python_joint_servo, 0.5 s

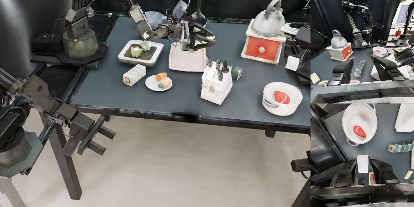R joints 40 -34 56 0 62 -30, -115 -322 109, -11 10 -99, 35 94 5, 35. L joints -20 17 39 -30 -58 18, -76 -46 162, 12 -99 -1, -99 -12 -1, 53. Camera -965 26 615, 75 10 -65, 14 -99 0
right.servo_j([0.696, -0.593, 0.971, 0.001, 1.075, -0.523])
right.gripper.move(0.035)
left.servo_j([-0.342, 0.304, 0.681, -0.525, -1.005, 0.313])
left.gripper.move(0.053)

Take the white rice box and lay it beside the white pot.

right.servo_j([0.755, -0.514, 0.949, -0.014, 1.106, -0.539])
right.gripper.move(0.000)
left.gripper.move(0.054)
